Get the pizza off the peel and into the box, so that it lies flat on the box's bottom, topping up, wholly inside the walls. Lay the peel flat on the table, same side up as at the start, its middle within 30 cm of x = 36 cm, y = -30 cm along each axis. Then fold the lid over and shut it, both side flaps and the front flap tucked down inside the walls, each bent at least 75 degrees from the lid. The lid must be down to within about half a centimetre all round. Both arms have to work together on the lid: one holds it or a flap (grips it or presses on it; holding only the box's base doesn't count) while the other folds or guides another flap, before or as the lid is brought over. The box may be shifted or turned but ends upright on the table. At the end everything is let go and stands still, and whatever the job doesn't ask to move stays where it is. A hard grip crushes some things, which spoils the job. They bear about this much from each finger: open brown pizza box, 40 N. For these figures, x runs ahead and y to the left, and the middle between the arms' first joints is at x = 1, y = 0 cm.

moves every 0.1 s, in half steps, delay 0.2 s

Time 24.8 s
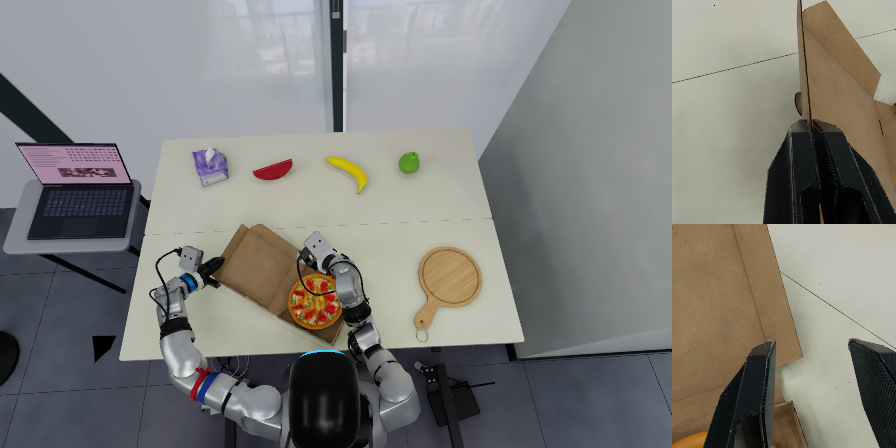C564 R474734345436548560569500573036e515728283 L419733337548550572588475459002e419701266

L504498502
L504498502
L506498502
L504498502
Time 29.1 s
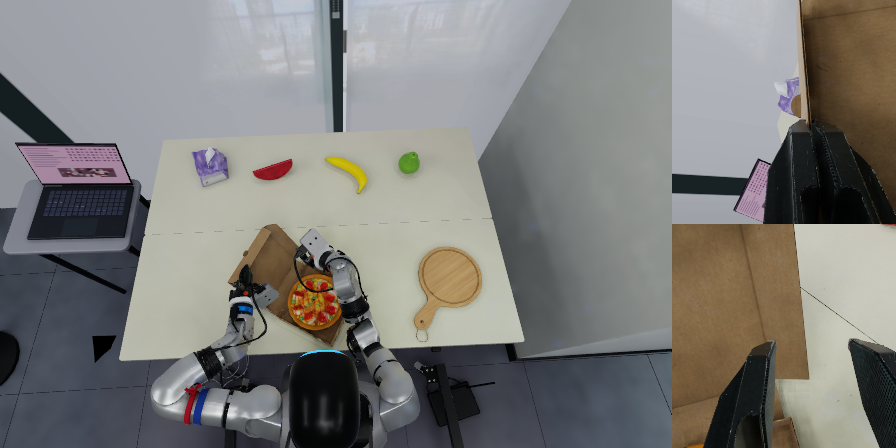C564 R470736348434548558566498576036e514725285 L439722328496518598530594484002e415695253

R449538525498488504500
R469528516498494504500
R484520495496494504500
R491508483498494504500
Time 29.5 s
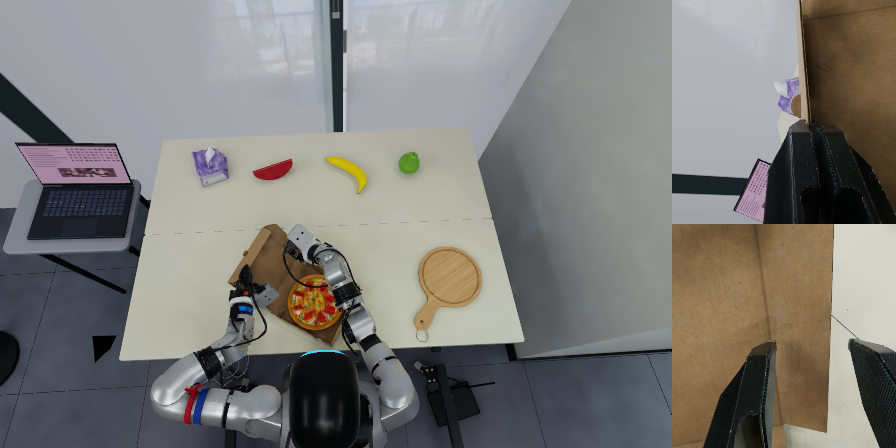C564 R461741353429548552559498581036e511718289 L439722328496518598530594484002e415695253

R489494477500490502500
R489492473502488500500
R486492471502486500500
R485494473502486500500
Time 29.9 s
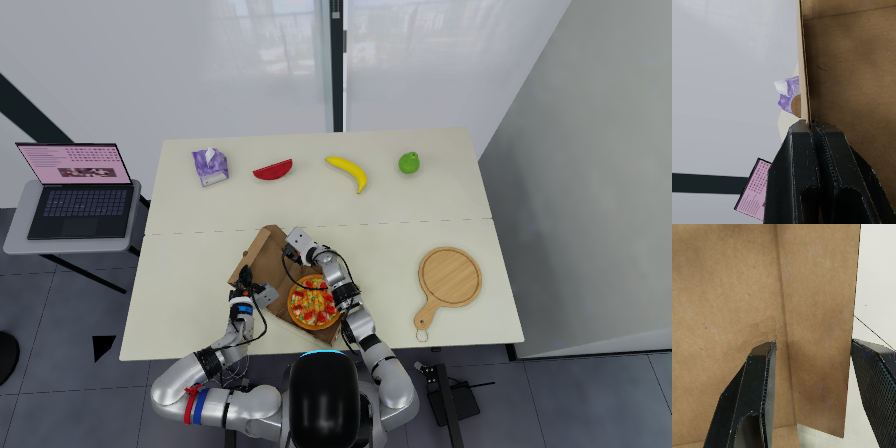C564 R460743351427548549556500583036e511718288 L438722328495518598530594484002e415695253

R483494477500488502500
R489498489500490502483
R492500500500490500483
R499502510500494500479
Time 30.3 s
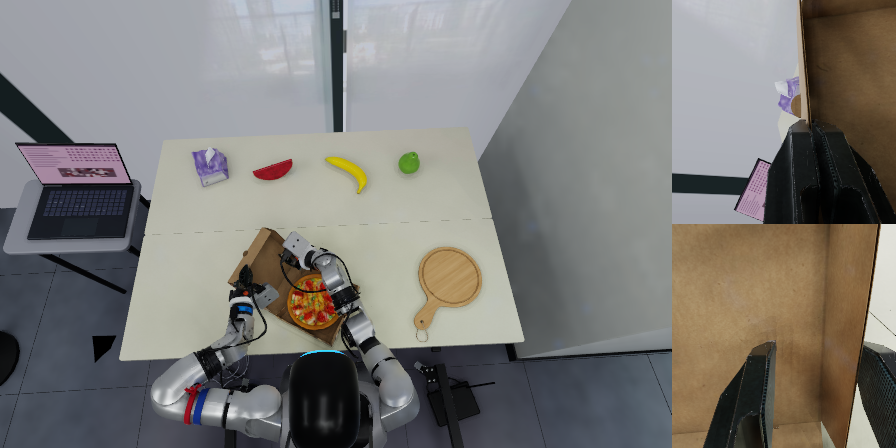C564 R457743347424547544550500586036e511720287 L439722328495518598530594484002e415695253

R501502510500496502487
R501500510498498504494
R500498506498500504492
R500500504498500504493
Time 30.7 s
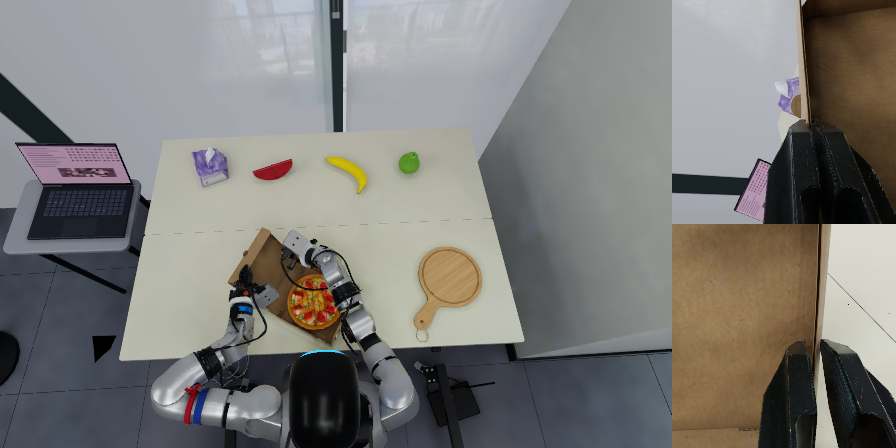C564 R457743348423548542547499588007e511716289 L439721328496518598530594484002e415695253

R496498498
R496498496
R496498496
R496498496
